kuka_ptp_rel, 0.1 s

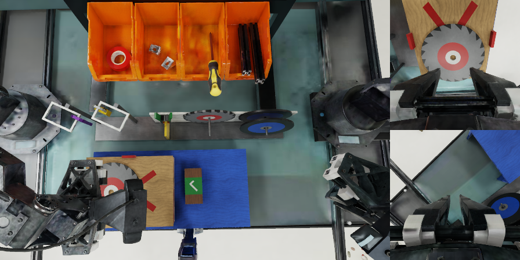R joints 49 -25 27 0 72 0, -211 -283 241, -20 17 -96, 65 76 0, 17. L joints -35 0 9 0 80 -36, -207 180 199, 0 0 -100, -100 0 0, 50. Camera -147 -6 682, 16 -2 -99, -2 -100 2

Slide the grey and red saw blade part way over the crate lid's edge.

R: GRIP(17.5)
L: PTP_REL {A1 1.68, A2 3.50, A3 -4.54, A4 0.00, A5 1.09, A6 1.55}
L: GRIP(50.4)
